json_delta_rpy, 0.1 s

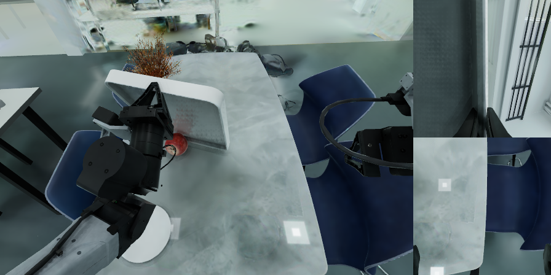R 274 -270 319, 48 1 -88, 1 -100 -1, 98. L 390 136 381, 95 0 30, -30 6 95, 8. Camera 71 7 616, 64 7 -77, 4 -100 -5

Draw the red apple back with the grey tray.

{"left": {"position": {"x": 7.3, "y": -1.2, "z": 5.7}, "grip": 0.00}}
